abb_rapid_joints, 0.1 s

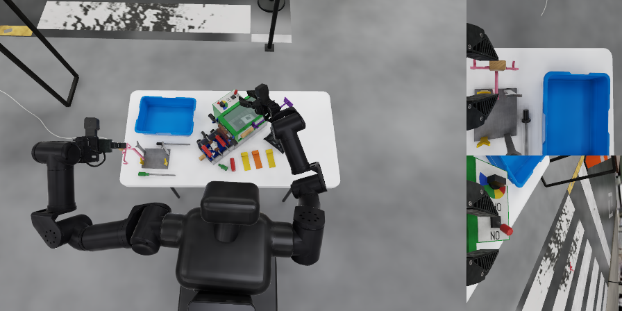R joints -42 -18 26 -87 -23 51 21, 686 -33 242, 65 58 -50, 66 -75 0, 46. L joints 24 70 53 -104 88 89 10, 382 546 239, 41 1 -91, 3 -100 0, 46. Camera -40 -22 1294, 36 2 -93, 6 -100 0
T_ROB_R: MoveAbsJ [-42.2,-17.6,25.8,-86.8,-22.5,51.1,21.3], vmax, fine, tool0;
T_ROB_R: g_MoveTo 46.0;
T_ROB_L: MoveAbsJ [24.5,70.3,53.2,-103.8,87.6,89.2,10.3], vmax, fine, tool0;
T_ROB_L: g_MoveTo 45.6;

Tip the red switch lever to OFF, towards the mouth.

T_ROB_R: MoveAbsJ [-48.6,-15.3,29.1,-78.0,-21.2,49.8,24.7], vmax, fine, tool0;
T_ROB_R: g_MoveTo 40.1;
T_ROB_L: MoveAbsJ [27.7,75.6,53.0,-98.9,84.7,89.3,4.8], vmax, fine, tool0;
T_ROB_L: g_MoveTo 44.8;
